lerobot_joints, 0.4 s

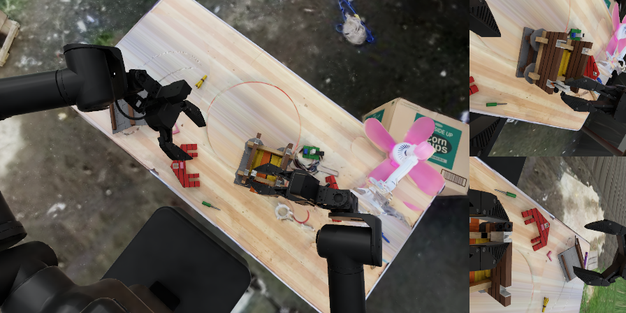R joints -53 -39 52 -91 -24 20 80, 446 -8 183, -27 74 -62, 94 35 1, 31. L joints -111 72 -112 -110 76 43 -44, 416 175 203, 2 -68 -73, -88 -36 30, 108. Camera 342 -12 985, 14 11 -98, 62 -78 0
{"right_j1.pos": -53.4, "right_j2.pos": -38.9, "right_j3.pos": 51.7, "right_j4.pos": -91.4, "right_j5.pos": -24.4, "right_j6.pos": 20.2, "right_j7.pos": 79.9, "right_grip.pos": 28, "left_j1.pos": -111.3, "left_j2.pos": 72.1, "left_j3.pos": -112.5, "left_j4.pos": -110.0, "left_j5.pos": 75.6, "left_j6.pos": 42.5, "left_j7.pos": -44.4, "left_grip.pos": 100}

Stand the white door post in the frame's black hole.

{"right_j1.pos": -52.3, "right_j2.pos": -38.4, "right_j3.pos": 52.3, "right_j4.pos": -89.9, "right_j5.pos": -23.6, "right_j6.pos": 18.3, "right_j7.pos": 79.5, "right_grip.pos": 0, "left_j1.pos": -111.3, "left_j2.pos": 72.1, "left_j3.pos": -112.5, "left_j4.pos": -110.0, "left_j5.pos": 75.6, "left_j6.pos": 42.5, "left_j7.pos": -44.4, "left_grip.pos": 100}
